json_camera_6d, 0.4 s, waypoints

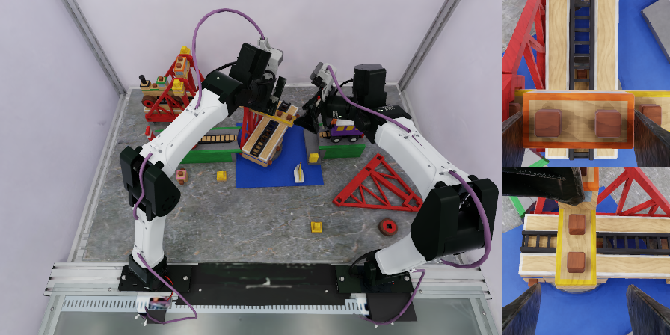R 139 -150 772, -81 -21 55, 49 -77 42, 55. L 39 -188 803, 39 -26 88, 87 40 -27, 63. Camera 850, -3 -49 -87
{"right": {"position": [0.139, -0.150, 0.772], "rotation": [-0.331, -0.607, -0.722, 0.486, -0.766, 0.421], "gripper": 0.055}, "left": {"position": [0.039, -0.188, 0.803], "rotation": [0.285, -0.878, -0.384, 0.874, 0.403, -0.273], "gripper": 0.063}}

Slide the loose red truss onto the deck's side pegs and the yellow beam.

{"right": {"position": [0.176, -0.126, 0.784], "rotation": [-0.175, -0.868, -0.465, 0.697, -0.443, 0.564], "gripper": 0.056}, "left": {"position": [0.039, -0.188, 0.803], "rotation": [0.284, -0.879, -0.384, 0.874, 0.402, -0.273], "gripper": 0.049}}
